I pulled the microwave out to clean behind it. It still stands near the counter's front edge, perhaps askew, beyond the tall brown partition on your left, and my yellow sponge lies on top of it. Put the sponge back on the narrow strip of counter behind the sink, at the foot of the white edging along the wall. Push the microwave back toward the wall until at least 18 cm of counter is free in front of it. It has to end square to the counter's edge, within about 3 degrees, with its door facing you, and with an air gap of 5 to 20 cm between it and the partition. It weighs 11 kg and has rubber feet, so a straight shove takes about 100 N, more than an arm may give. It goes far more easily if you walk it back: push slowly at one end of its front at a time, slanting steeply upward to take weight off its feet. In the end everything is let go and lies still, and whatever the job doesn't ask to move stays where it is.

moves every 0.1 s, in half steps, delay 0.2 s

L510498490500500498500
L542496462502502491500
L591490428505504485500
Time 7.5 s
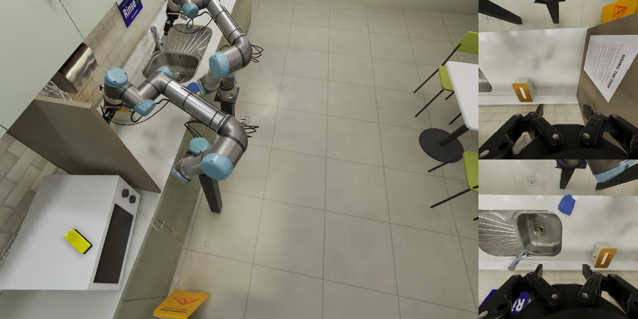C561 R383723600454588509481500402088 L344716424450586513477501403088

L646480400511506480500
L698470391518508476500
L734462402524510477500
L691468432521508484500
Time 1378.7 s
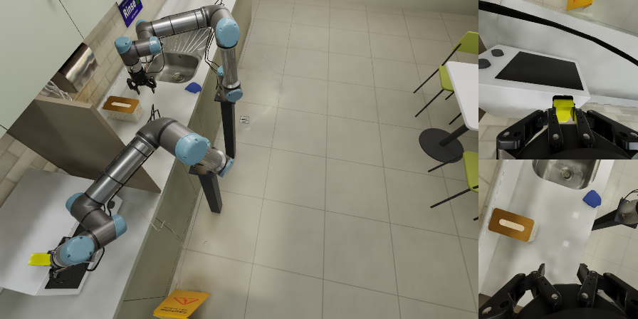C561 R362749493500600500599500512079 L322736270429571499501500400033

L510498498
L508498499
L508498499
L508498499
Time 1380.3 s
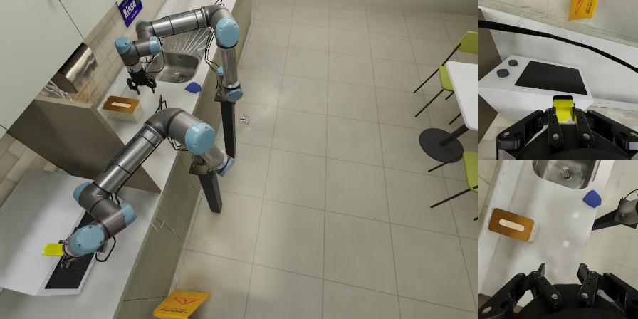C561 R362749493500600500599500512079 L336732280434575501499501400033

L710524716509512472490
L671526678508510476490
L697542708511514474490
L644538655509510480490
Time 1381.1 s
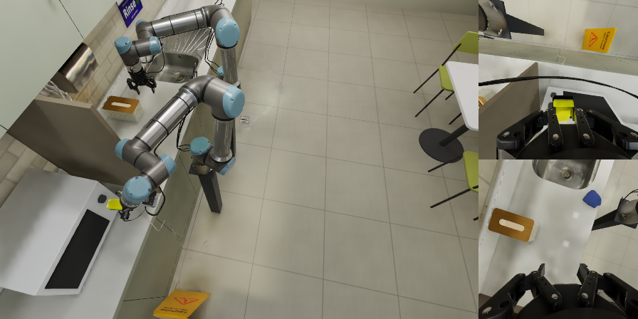C561 R362749493500600500599500512079 L380736325450586512491509401033

L661592692512516479490
L625576652511512484490
L620580647511512484490
L603574628510510486490
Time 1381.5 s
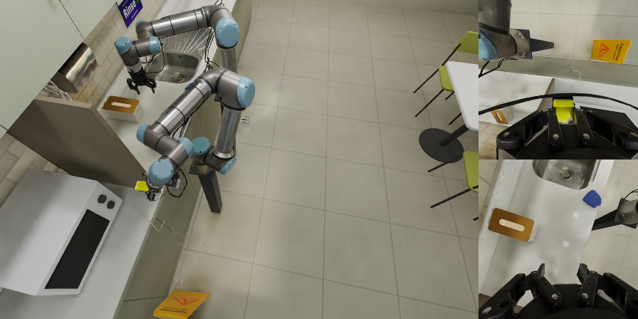C561 R362749493500600500599500512079 L400745348459589519485514402033

L584562603508508488490
L558546573507506493490
L537530544503504495490
L518518523
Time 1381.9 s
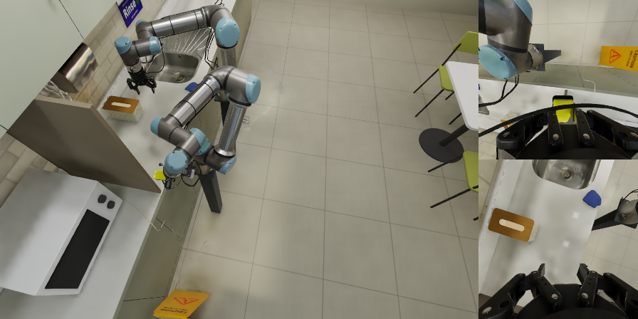C561 R362749493500600500599500512079 L413753364465590524482519403033

L510510510
L505508505
L502506502
L502504502
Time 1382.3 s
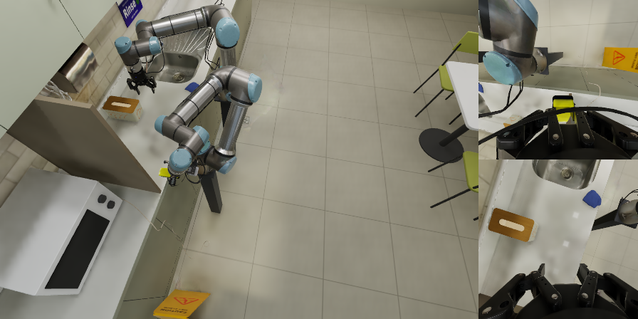C561 R362749493500600500599500512079 L416755368466591526481520404033

hold
hold
hold
L494500503500502500490
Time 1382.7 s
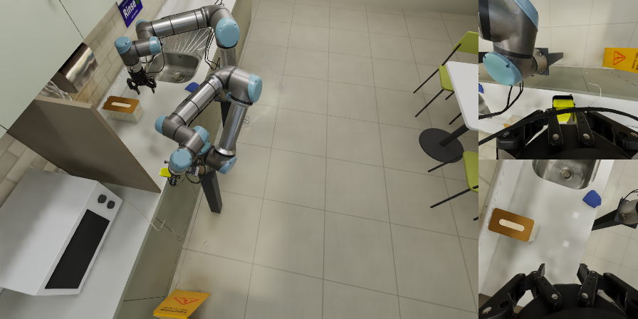C561 R362749493500600500599500512079 L416756368467591526481520404033

L484504511498508502490
L467508528495516505490
L447512546491528508490
L431516570488538512490
L421522590486548515490
L416528609485558519490
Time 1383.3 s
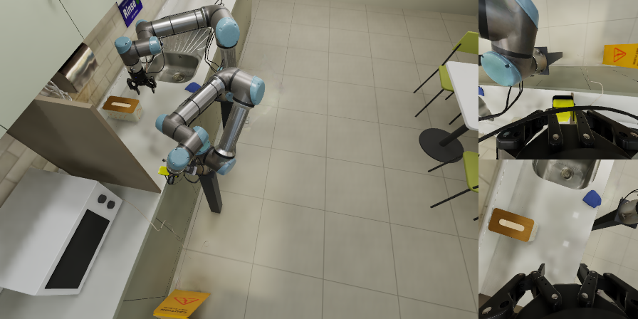C561 R362749493500600500599500512079 L413757371467591526475518405033

L417532625486564523490
L423536636489568526490
L433536642491570528490
L445538644493570530490
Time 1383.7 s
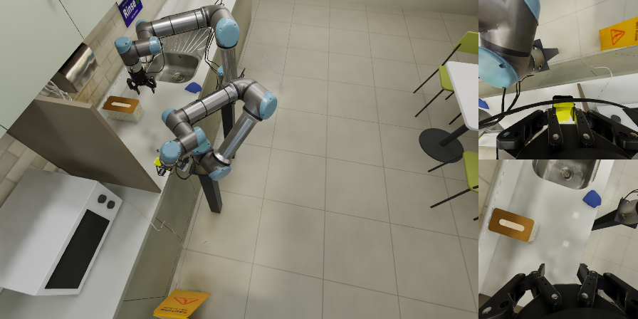C561 R362749493500600500599500512079 L403760383467590528453510412033

L459536642497566529490
L469534632501562528490
L481530617502554524490
L489526598504546520490
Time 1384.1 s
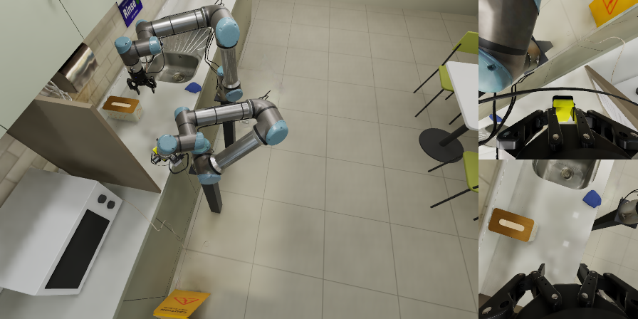C561 R362749493500600500599500512079 L396765400466587535429501429033

L495518572503534514490
L496512547504522509490
L499506527503512506490
L499502514501506504490
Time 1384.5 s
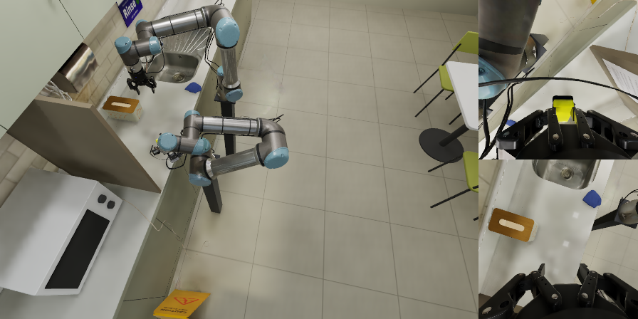C561 R362749493500600500599500512079 L394768412466584542418495444033

L499500508
L499498504
hold
hold
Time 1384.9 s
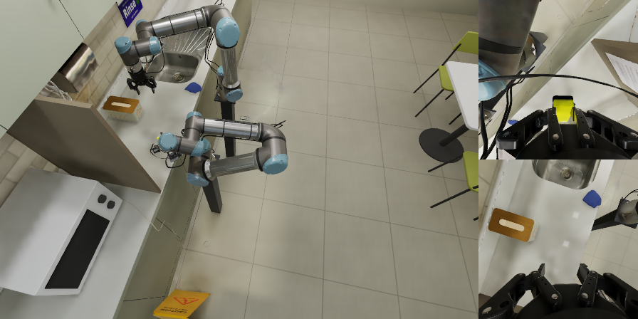C561 R362749493500600500599500512079 L394769415467583544415494448033

L491496508502504500490
L470486526506510501490
L439474556511522502490
L407462594516534501490
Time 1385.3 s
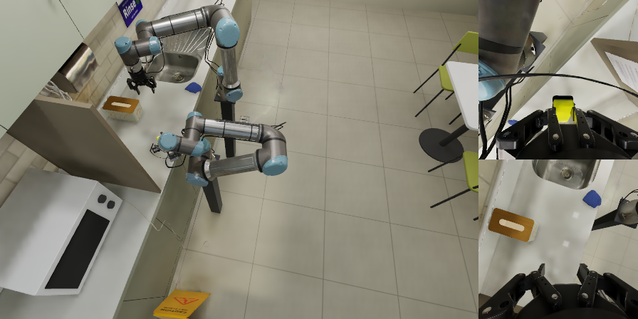C561 R362749493500600500599500512079 L394769415466583545415493448033

L382458633523544502490
L370460666525552502490
L372470688526554499490
L385482694526554499490
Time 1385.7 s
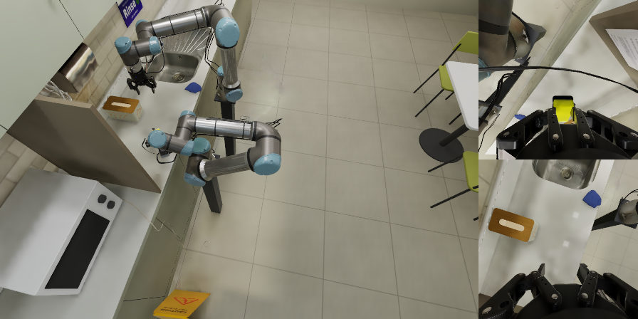C561 R362749493500600500599500512079 L384765425472580553409495459033

L409492681524548498490
L435500644518538499490
L459502599512526498490
L478502559508514499490
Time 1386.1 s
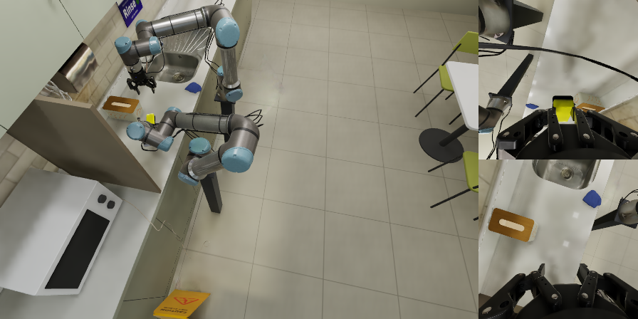C561 R362749493500600500599500512079 L370762447485574566402499479033

L487500531504508499490
L492500514
L495498507
L496498503
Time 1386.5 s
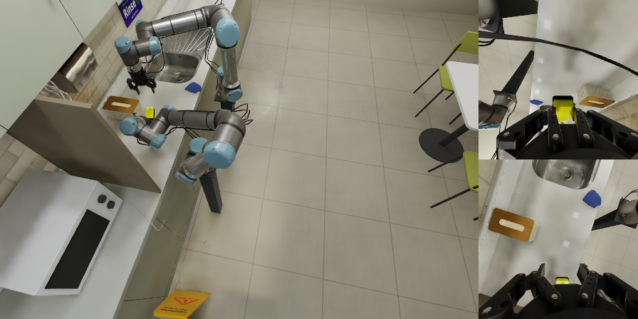C561 R362749493500600500599500512079 L367763456491571570401500488033

hold
hold
L498500511
L498500521
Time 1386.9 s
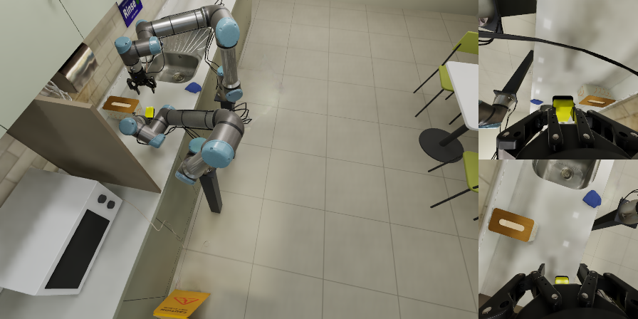C561 R362749493500600500599500512079 L366762457492571570401500488033

L498500531
L497502537
L497502541
L497504541
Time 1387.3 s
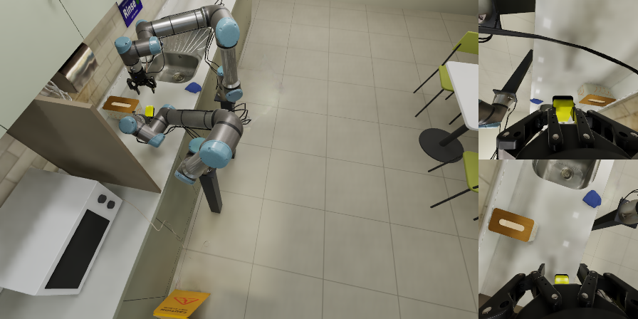C561 R362749493500600500599500512079 L366762459492570570401500488033

L496504543
L496504543
L496504543
L496504543
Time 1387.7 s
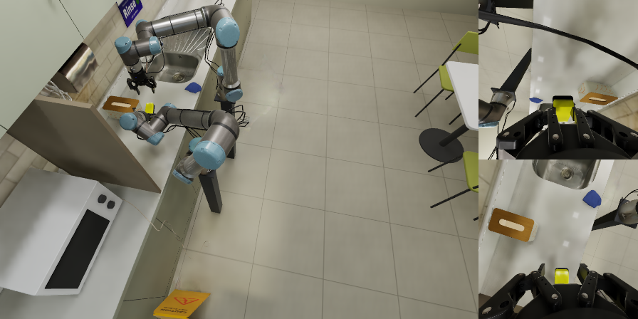C561 R362749493500600500599500512079 L365762464492570570401500488033

L498504533
L498504531
L497504529
L499504527
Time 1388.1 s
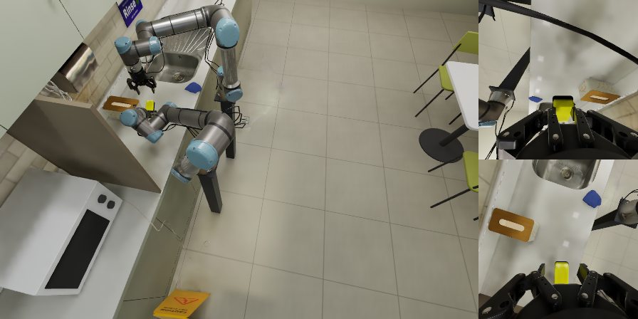C561 R362749493500600500599500512079 L364762470492570570401500488033

L499502527
L498502525
L498502523
L498500521
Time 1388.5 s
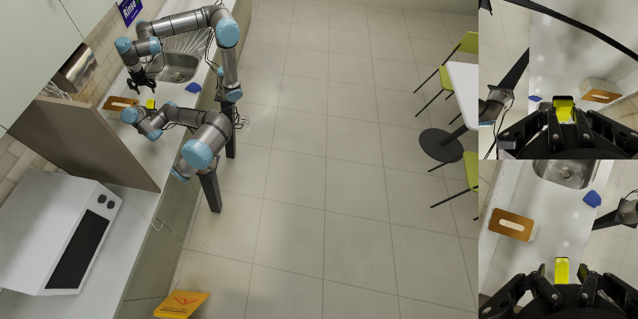C561 R362749493500600500599500512079 L364762473492571570401500488033

L498500521
L497500519
L497500517
L499502514
